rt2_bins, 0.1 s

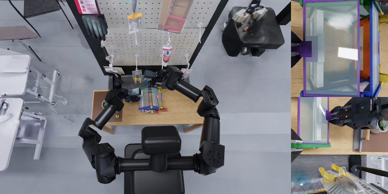R 536 5 233, -2 50 -87, 100 3 0, 8. L 448 111 148, 2 -52 -85, -100 -3 0, 9. Camera 63 48 1354, 32 -1 -95, -3 -100 0

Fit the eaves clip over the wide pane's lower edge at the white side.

0 130 127 130 128 127 128 255 128 128 128 128 128 128 255
